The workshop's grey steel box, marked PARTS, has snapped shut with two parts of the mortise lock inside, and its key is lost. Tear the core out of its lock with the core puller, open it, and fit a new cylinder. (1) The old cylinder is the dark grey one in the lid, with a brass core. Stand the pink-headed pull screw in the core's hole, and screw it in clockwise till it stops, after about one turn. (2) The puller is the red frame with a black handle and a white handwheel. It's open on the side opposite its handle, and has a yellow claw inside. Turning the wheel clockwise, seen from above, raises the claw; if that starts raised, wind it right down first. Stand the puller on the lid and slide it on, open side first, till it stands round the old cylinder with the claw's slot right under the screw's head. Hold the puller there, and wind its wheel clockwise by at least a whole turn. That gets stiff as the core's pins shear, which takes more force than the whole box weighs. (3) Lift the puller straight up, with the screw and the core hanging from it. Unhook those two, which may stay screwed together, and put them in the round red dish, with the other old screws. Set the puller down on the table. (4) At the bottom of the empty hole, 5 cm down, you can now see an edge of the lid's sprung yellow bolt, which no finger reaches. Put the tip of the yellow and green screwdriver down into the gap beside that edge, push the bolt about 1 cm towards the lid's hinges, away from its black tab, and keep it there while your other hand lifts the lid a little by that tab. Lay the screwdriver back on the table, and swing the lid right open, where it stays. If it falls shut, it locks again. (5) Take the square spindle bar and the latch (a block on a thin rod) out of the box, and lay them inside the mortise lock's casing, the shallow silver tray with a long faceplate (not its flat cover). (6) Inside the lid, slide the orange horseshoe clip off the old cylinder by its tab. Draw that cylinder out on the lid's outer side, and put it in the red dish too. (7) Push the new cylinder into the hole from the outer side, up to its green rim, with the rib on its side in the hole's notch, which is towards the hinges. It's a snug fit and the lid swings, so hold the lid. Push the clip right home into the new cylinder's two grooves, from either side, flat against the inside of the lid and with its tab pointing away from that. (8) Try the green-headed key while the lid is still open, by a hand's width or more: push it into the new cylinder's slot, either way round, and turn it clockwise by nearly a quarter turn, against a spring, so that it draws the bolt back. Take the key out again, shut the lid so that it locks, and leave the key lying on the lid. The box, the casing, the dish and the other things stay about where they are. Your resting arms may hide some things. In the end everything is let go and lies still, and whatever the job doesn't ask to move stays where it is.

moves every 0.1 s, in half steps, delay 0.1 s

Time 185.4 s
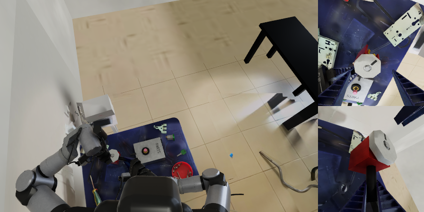C563 R454788312426538555515429569020e565735271 L433766312499600499443500582083e383709270

R557464515502506502490 L524498509500508500500e505468524
R563464519502508502490 L521498511500508502500
R536474510502506502490 L514500507
R538474510502506502490 L516500507500504500500
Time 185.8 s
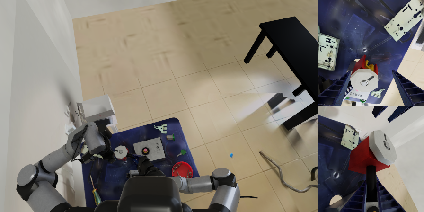C563 R465782315428537559519429567020e575731271 L437766314499600499447500585083e385705274

R553470513502506502490 L520500509500506500500e505470518
R567466521504508500490 L526500509500508500500e507462522
R537476512502506500490e533488484 L510500508
R538476510502506502490e531488480 L514500507500504500500
